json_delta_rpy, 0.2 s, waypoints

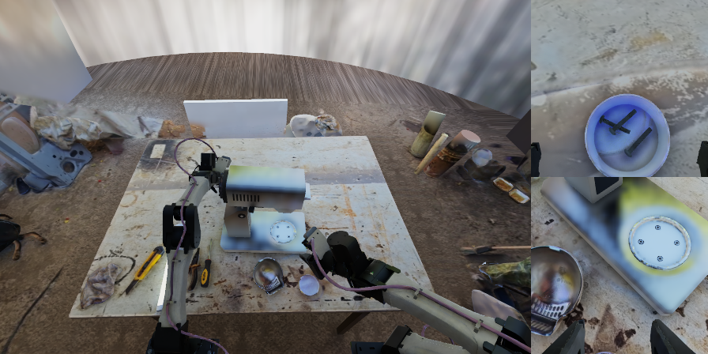R 253 -70 179, 53 55 -64, 72 -69 0, 36. L 665 258 72, 66 -23 -72, -34 -94 0, 88. Camera -86 46 924, 66 2 -75, 2 -100 -1

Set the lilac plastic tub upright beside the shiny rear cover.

{"left": {"position": {"x": 6.0, "y": -4.0, "z": -25.7}, "rotation": {"roll": -0.1, "pitch": 0.4, "yaw": -0.5}, "grip": 1.00}}
